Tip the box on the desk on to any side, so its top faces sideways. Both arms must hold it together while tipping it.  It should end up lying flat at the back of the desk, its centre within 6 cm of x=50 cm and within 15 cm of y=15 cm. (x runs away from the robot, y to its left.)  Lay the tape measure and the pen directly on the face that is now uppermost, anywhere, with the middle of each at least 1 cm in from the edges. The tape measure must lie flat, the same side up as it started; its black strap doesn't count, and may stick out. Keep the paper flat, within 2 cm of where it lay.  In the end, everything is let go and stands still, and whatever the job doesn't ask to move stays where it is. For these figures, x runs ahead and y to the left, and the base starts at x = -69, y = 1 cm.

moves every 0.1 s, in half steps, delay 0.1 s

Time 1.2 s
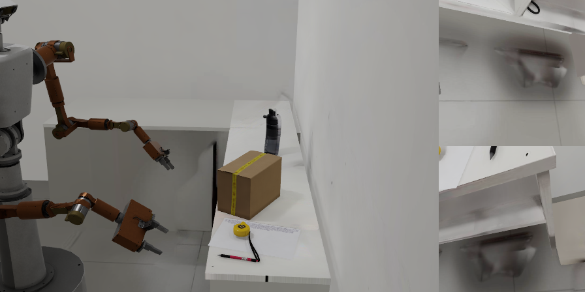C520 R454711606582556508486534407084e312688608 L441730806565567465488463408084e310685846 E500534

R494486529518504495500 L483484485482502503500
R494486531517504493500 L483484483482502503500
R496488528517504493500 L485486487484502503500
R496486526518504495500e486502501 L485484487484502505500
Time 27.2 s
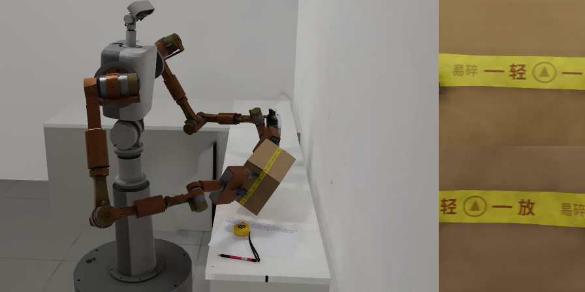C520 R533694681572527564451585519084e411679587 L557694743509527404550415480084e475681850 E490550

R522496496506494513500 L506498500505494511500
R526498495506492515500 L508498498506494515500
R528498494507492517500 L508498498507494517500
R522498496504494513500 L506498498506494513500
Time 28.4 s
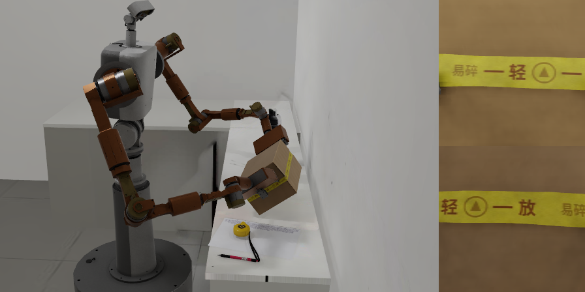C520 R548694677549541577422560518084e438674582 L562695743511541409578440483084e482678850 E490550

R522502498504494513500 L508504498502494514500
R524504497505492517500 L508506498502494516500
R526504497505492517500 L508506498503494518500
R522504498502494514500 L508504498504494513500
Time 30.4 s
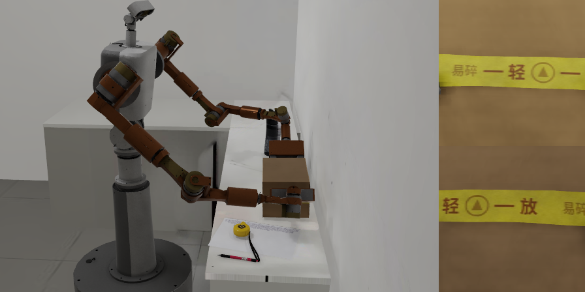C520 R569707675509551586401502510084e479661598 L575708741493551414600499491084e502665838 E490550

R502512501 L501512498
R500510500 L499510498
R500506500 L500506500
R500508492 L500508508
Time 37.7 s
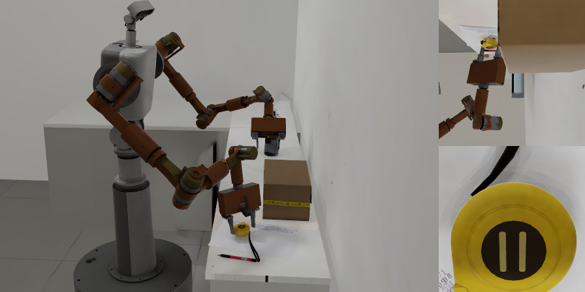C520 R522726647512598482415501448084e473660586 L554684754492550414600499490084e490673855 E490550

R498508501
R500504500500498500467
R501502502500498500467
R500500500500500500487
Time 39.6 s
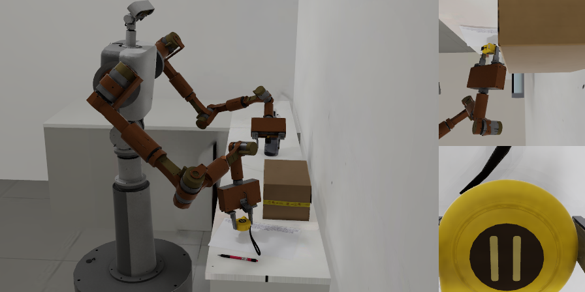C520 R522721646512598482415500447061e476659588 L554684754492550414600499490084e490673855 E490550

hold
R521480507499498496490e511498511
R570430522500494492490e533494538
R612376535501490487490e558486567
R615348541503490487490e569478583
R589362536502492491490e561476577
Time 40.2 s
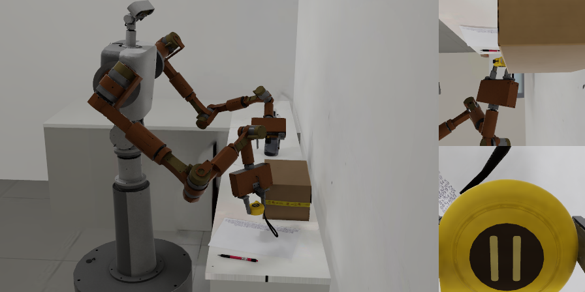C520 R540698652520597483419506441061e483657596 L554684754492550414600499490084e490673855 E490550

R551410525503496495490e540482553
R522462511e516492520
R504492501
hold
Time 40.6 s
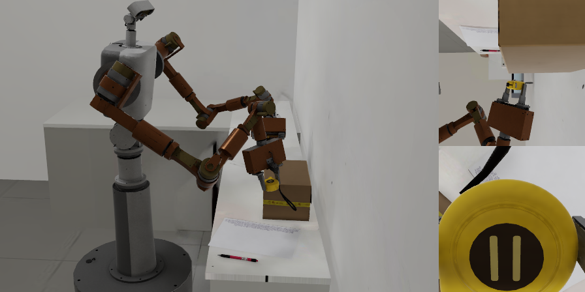C520 R548685656523596485421510440061e490655607 L554684754492550414600499490084e489673855 E490550

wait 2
R511498518500498500490e506502521
R540490564502494499490e521502577
R561484616503488503490e530500639
R556484650500484508490e529490679
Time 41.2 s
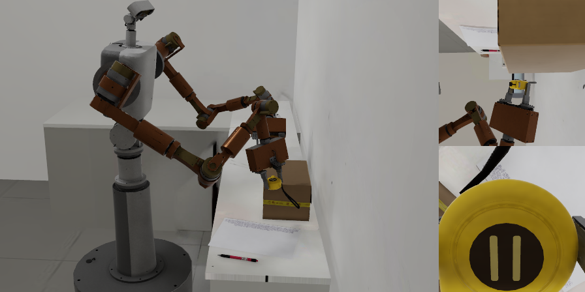C520 R555685667521597486423508437061e492654621 L554684753492550414599499490084e490673855 E490550

R529492664497478511490e515482687
R503500645495478512490e499478660
R493502595494484510490e494482604
R495500541497494505490e497490542
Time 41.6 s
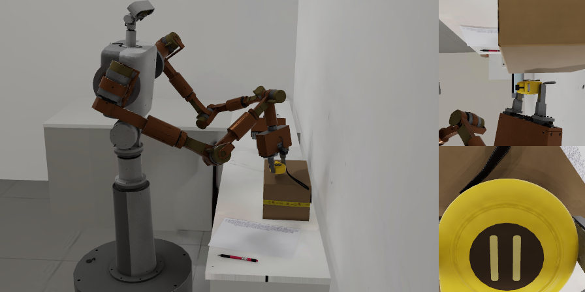C520 R558684697516598486433500425061e495652650 L554684754492550414600499490084e489673855 E490550

R500498506
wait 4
R500512500
R500524500
R498516501
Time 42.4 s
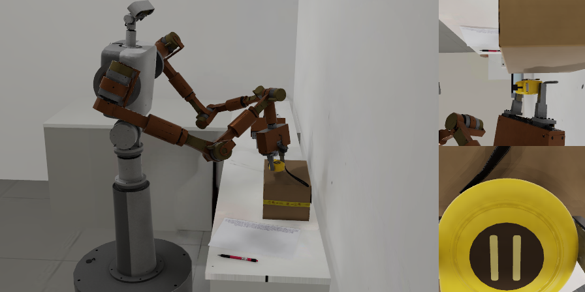C520 R558685698515598486433500425061e494651654 L554684754492550414600499491084e489673856 E490550

R498512501
R500516500
R500512500e488512508
R500508500e486510510
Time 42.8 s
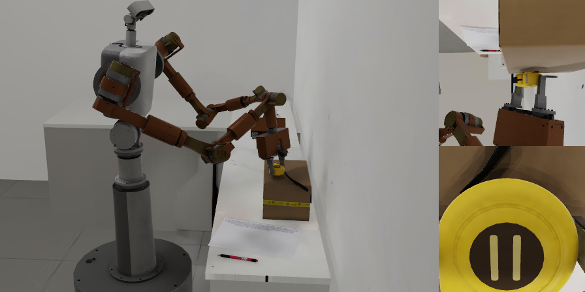C520 R559688697515598485433499426061e493653654 L554684754492550414600499491084e489673856 E490550

R500504500500500500516
R498502501500500500516
R500500500500500500506
hold
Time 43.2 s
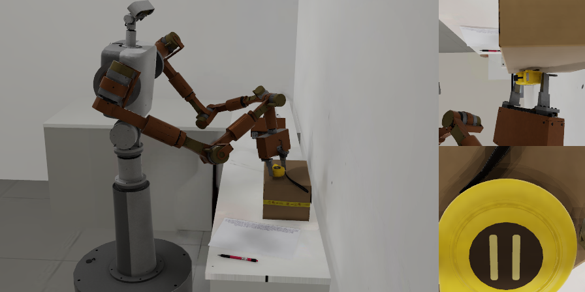C520 R558689697515598485433499426076e492653655 L554684754492550414600499491084e489673856 E490550

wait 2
R500488500
R500478500
R500478500
R500476500500500500508
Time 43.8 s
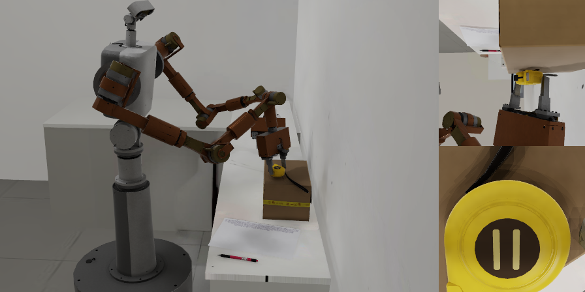C520 R558685697515598485433499426079e493652655 L554684754492550414600499491084e489673856 E490550

R500472500500500500508
R500472500
R500472500
R500472500e501494512
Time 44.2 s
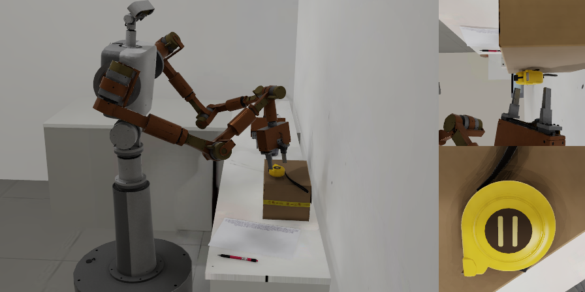C520 R558680697515598485433499426084e495650656 L554684754492550414600499491084e489673856 E490550

R500484500e497500511
hold
hold
hold
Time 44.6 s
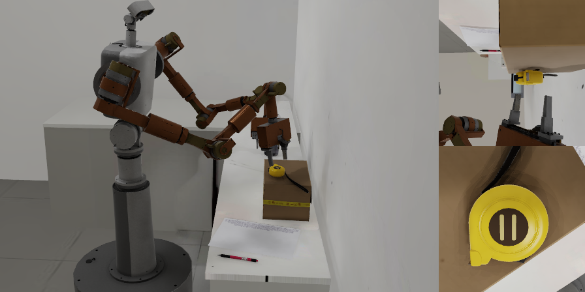C520 R559677697516598486433500425084e494651653 L554684754492550414600499491084e489673856 E490550

R502504479502498499500e497510480
R507512426508498498500e491530438
R506518370509498495500e481550393
R497520337507498494500e471554369
R489516344502498493500e465544377
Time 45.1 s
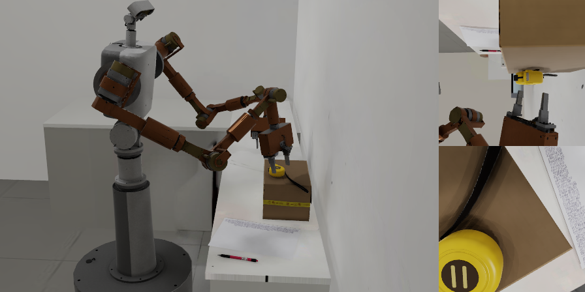C520 R559680674519598492436506424084e492656641 L554684754492550413600499491084e489673856 E490550

R486510394e471528417
R492504456e487510466
R498500492
hold
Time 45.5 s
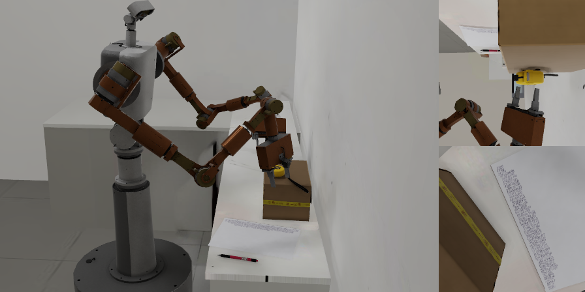C520 R556682659520598491435506424084e486662626 L554684753492550414599499490084e490673855 E490550

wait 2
R499510490e491508490
R494532464499496496500e471524464
R482560434498494492500e441542436
R467582401495492491500e412554406
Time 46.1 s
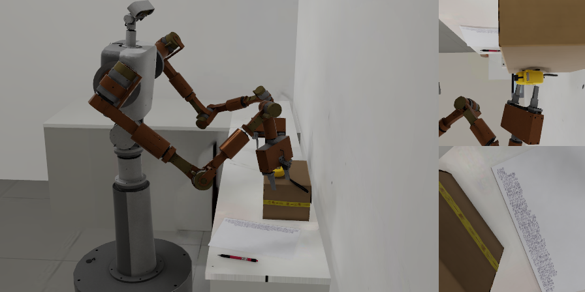C520 R555690651525597492439509421084e476667616 L554684754492550414600499491084e489673855 E490550

R447594382493488489500e384554387
R429594368491486488500e360546374
R409586371487482491500e347528372
R393576382485478492500e339508374
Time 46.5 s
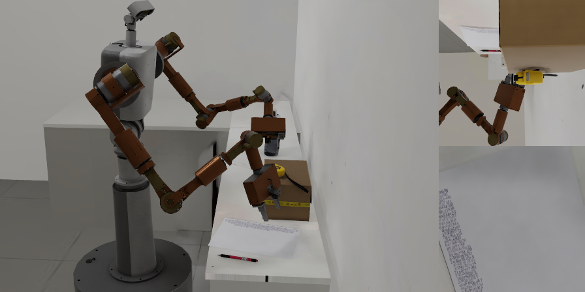C520 R542706628533594489449508415084e454674596 L554684754492550414600499491084e489673856 E490550

R389558396486474494500e341488382
R390542414487474497500e356472398
R401528440489478499500e380464419
R423518461492482500500e411466441
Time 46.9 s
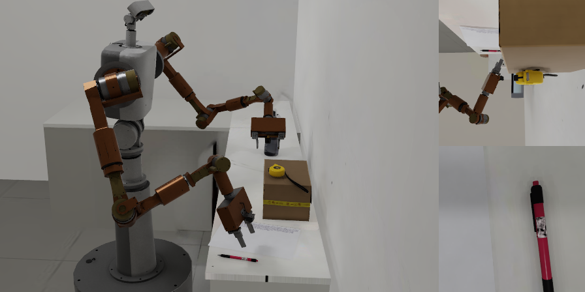C520 R520715610539591487466501406084e426671575 L554684754492550414600499490084e489673855 E490550

R451510478496488499500e447476465
R481504491e477490485
R495502497
hold
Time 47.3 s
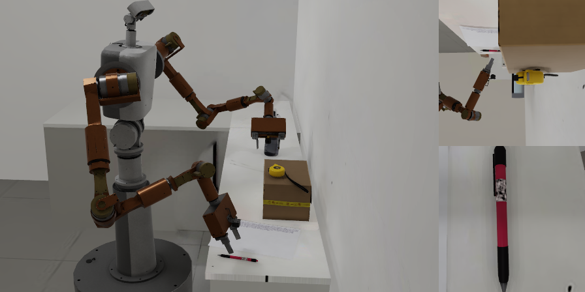C520 R513717607540591487471499404084e416668569 L554684754492550414600499490084e490673855 E490550

hold
hold
R503512503500498500460
R506522507500496500460
R508524508500496500462
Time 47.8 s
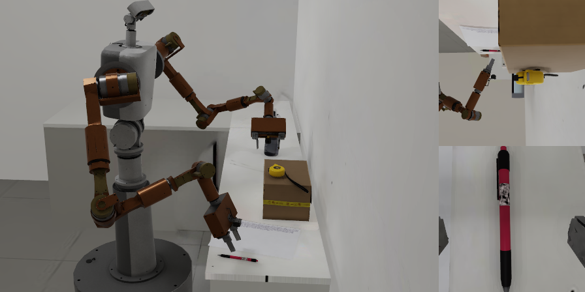C520 R515718607542590488472499404044e416668569 L554684754492550414600499490084e490673855 E490550

R506520507500496500482
R503520503
R502522501
R502522501
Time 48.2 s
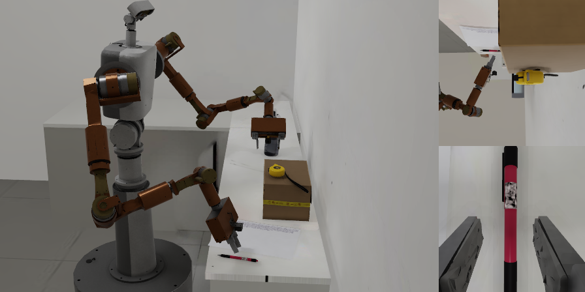C520 R516722608542590489474500403026e416669570 L554684754492550414600499490084e490673855 E490550

R501520502
R501514502
R500512500
R500512500
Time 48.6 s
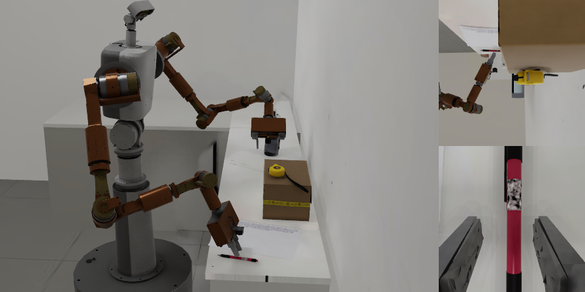C520 R517726609542590489474500403026e415669571 L554684754492550414600499490084e490673855 E490550

R498510501
R498506501
R500504500
hold
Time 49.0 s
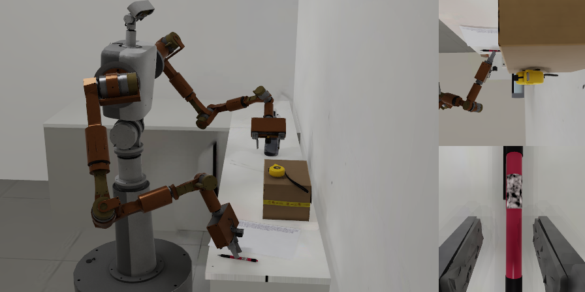C520 R516727609542590489474500403026e415670571 L554684754492550414600499490084e490673855 E490550

R500502500500498500474
R500500500500498500474
R500500500501500502494
hold
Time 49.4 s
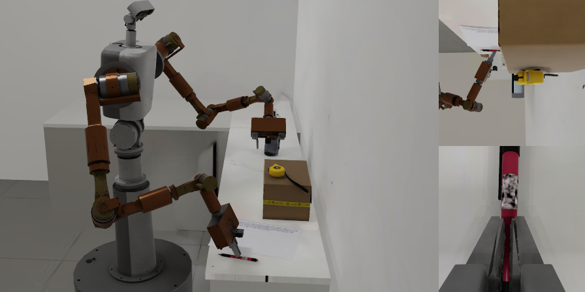C520 R517727609542590489475500403002e415670571 L554684754492550414600499490084e490673855 E490550

hold
hold
R498488501
R500476500
R500482500
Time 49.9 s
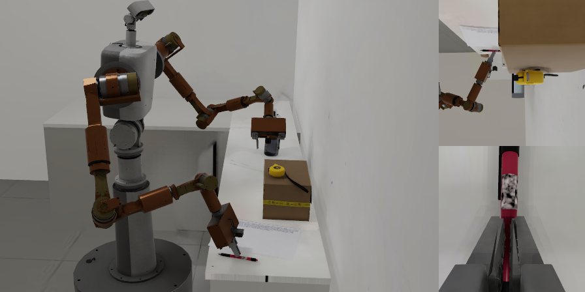C520 R515726609541591489475500403002e416669571 L554684754492550414600499490084e490673855 E490550

R500482500
R502474499
R502480499
R500494500
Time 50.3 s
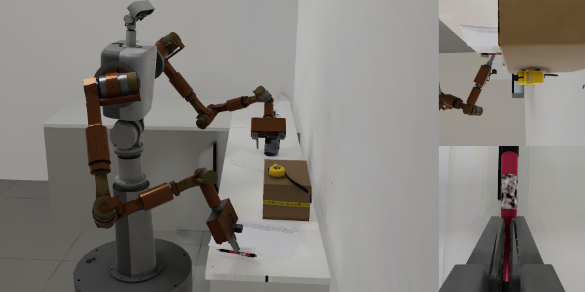C520 R515722609541591489475500403002e416669570 L554684754492550414600499490084e490673855 E490550

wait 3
R499504498
R500508500
R500508500
R500508500
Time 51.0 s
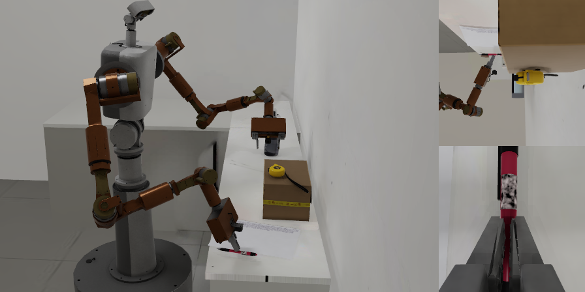C520 R516722609541590489475500403002e417669570 L554684754492550414600499490084e490673855 E490550

R500510500
R500508500
R500506500
R502506499
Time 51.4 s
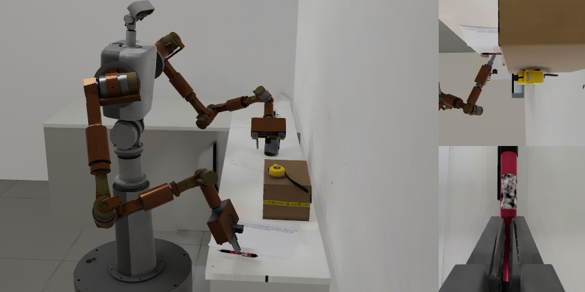C520 R516723609541590489475500403002e416669570 L554684754492550414600499490084e490673855 E490550

R500508500
R500510500
R500508500
R500504500
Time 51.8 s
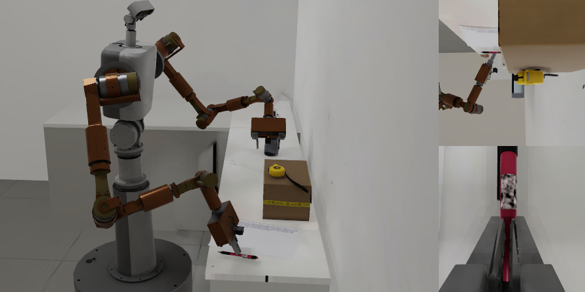C520 R516725609541590489475500403002e416669571 L554684754492550414600499490084e490673855 E490550

R500504500
R500502500500500500525
R500500500500500500525
R500500500500500500512
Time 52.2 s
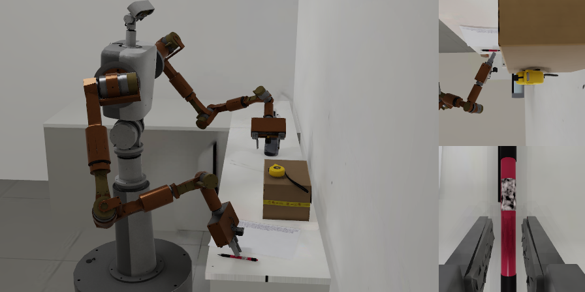C520 R516726609541590489475500403026e416669571 L554684754492550414600499490084e490673855 E490550

hold
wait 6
R499510498
R500518500
R498512501
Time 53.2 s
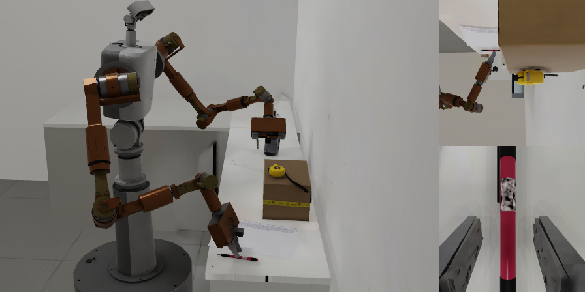C520 R516728609541590489475500403026e415669571 L554684754492550414600499490084e490673855 E490550

R498506501
R500506500
R500506500
hold
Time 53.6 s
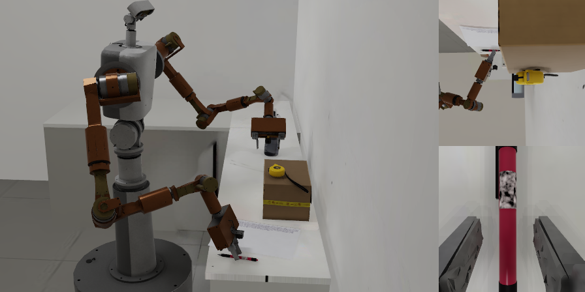C520 R516729609541590489475500403026e415670571 L554684754492550414600499490084e490673855 E490550

R500502500500500500474
R500502500500500500474
R500500500498500501492
R500500500500500500492
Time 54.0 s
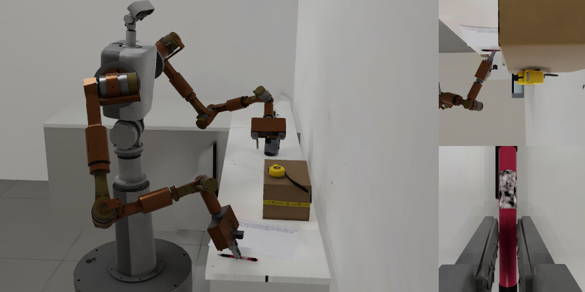C520 R516729609542590489475500403008e415670572 L554684754492550414600499490084e490673855 E490550

R500500500500500500492
R500488500
R499476498
R501478498
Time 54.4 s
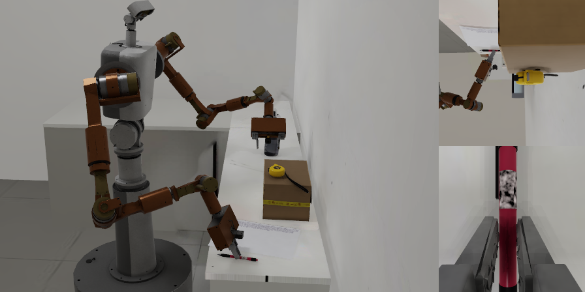C520 R515728609540591489475499403008e415670571 L554684754492550414600499490084e490673855 E490550

R500478500
R500474500
R500476500
R500488500
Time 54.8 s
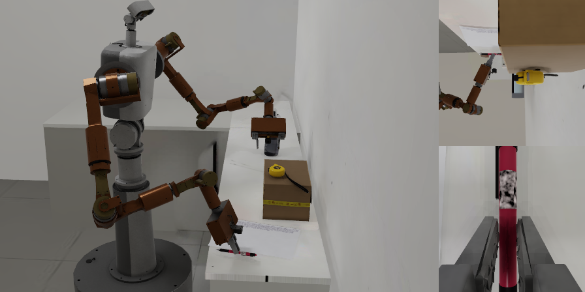C520 R515723609541591489475499403008e416669571 L554684754492550414600499490084e490673855 E490550

hold
hold
hold
R510498507e508504506
R535488530502496499493e537514521
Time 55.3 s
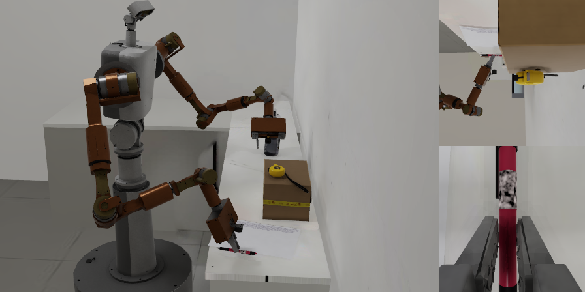C520 R516722609541591488475499403008e420670572 L554684754492550414600499490084e490673855 E490550

R569474562506490498493e574524544
R597456594508486500493e612530566
R615430622508482500493e644524586
R622408647510476499493e664508604
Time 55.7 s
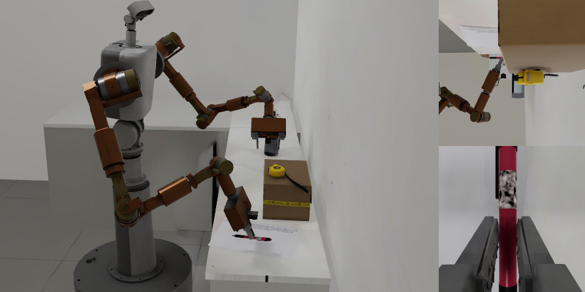C520 R538710631542591499487505401008e444673587 L554684754492550414599499490084e490673855 E490550

R615386661510470499493e669488615
R601368667506466500493e667466622
R581360664504464499493e656448621
R559360654501464498493e633436612
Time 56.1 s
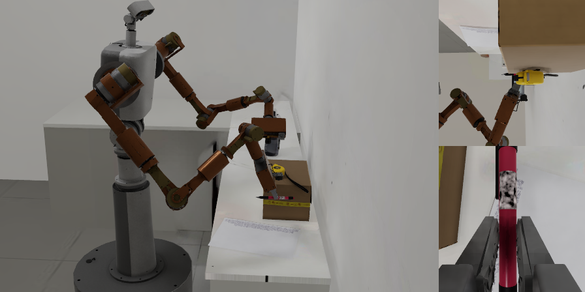C520 R556687662540591511509509401008e472668607 L554684754492550414600499490084e490673855 E490550

R540374628499468496493e607434595
R522402596499476498493e576444572
R510438557499486498493e543464544
R502476522e515486519
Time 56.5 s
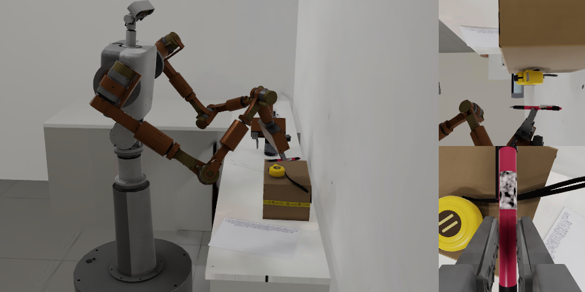C520 R562665683539590518527508404008e490658623 L554684754492550414600499491084e489673856 E490550

R501496504
hold
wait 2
R505512526500496500493e500500515
R518540588498486499493e504500553
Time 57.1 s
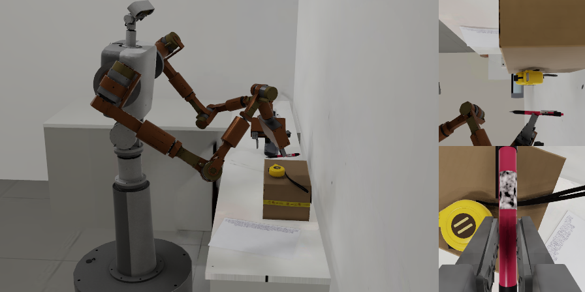C520 R562667685538591518528507404008e492657629 L554684754492550414600499490084e489673856 E490550

R523568653495474497493e504498590
R515582683493470496493e499494610
R504574665492472494493e497492601
R500550610495480495493e496492568
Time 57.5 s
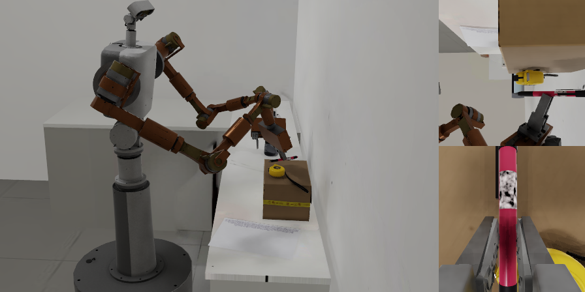C520 R565683719536591521547502412008e492656643 L554684754492550414600499490084e489673855 E490550

R498518546497492497493e498496530
R500502508
hold
hold
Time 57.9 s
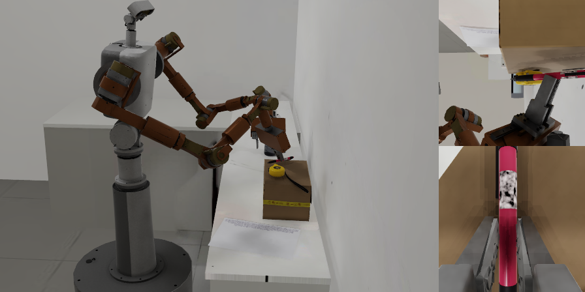C520 R565686725537591521551499414008e491656650 L554684754492550414600499491084e489673856 E490550

hold
R500512500
R500522500
R498522501
R498518499
R500512500e485512512
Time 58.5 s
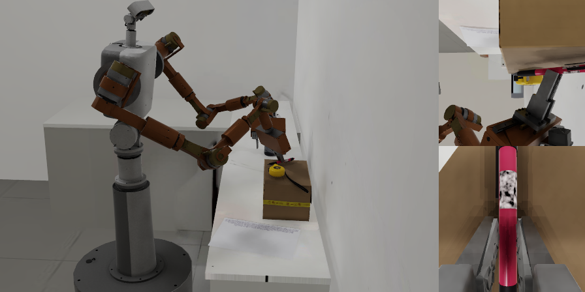C520 R566689725538590521550499414008e490657650 L554684754492550414600499491084e489673856 E490550

R502510499e483510515
R498506501501500502519
R498500501500500500519
R500500500500500500510
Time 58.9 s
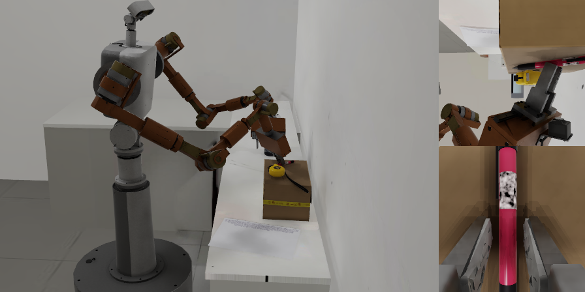C520 R566690725537590521550499414027e488658651 L554684754492550414600499491084e489673856 E490550

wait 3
R500490500
R500480500
R500474500
R500472500
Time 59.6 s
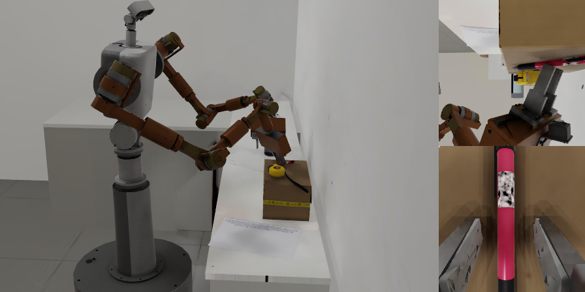C520 R566687725537591520550499414027e489657652 L554684754492550414600499491084e489673856 E490550

R502472499
R502472499e500494516
R500470500e498496517
R499480502
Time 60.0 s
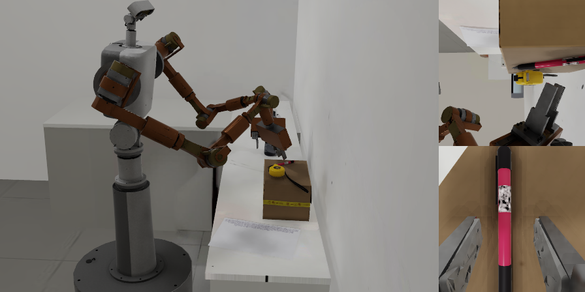C520 R566681725537591521550499413027e490656654 L554684754492550414600499491084e489673856 E490550

R498482501500500500540
R500476500500500500540
R502476499500500500538
R502488499500500500518
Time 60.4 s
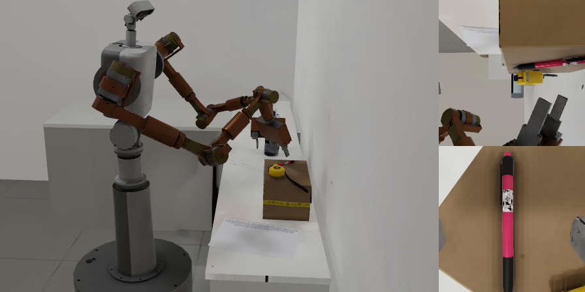C520 R566677725537591521550499414082e491654655 L554684754492550414600499491084e489673856 E490550

hold
hold
hold
hold
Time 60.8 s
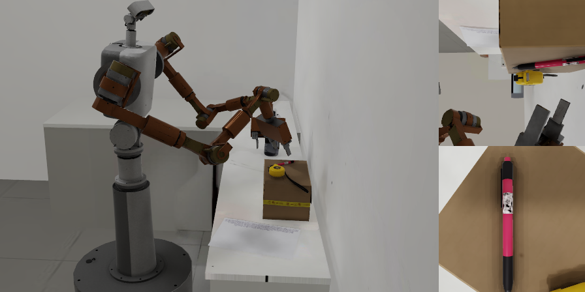C520 R566677725537591521550499414084e492654655 L554684754492550414600499491084e489673856 E490550

hold
hold
hold
hold
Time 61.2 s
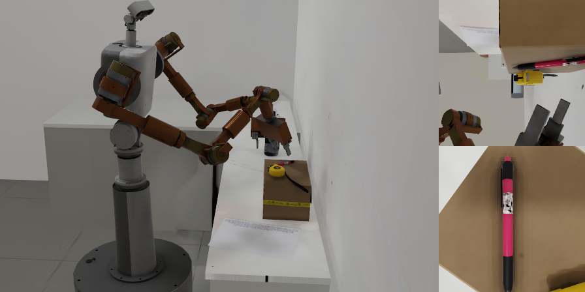C520 R566677725537591521550499414084e492654655 L554684754492550414600499491084e489673856 E490550

hold
hold
hold
hold
